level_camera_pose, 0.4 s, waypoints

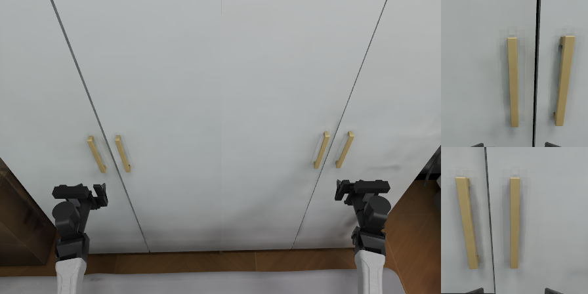R 436 906 638, 1 2 100, 100 -2 -1, 72. L -427 902 620, -3 0 100, 100 2 3, 73. Camera 1279, 0 75 66, 100 0 0
R609727409501502600600498499072 L393725405497500600600502503073

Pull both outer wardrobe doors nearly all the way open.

R609728411499503600600501501072 L393727407499502600600500501073
